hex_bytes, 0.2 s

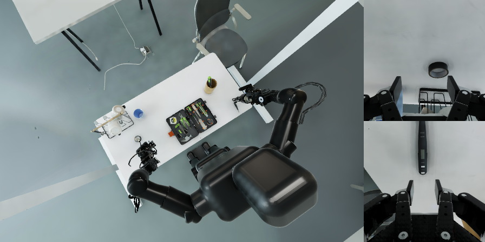R 434 1115 349, -16 95 29, -93 -4 -38, 36. L -278 1086 -23, -33 86 39, -76 0 -65, 69. Camera 1180, -1 99 15, 100 1 0

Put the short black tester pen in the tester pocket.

8907E389680080080097A800800800800800800345
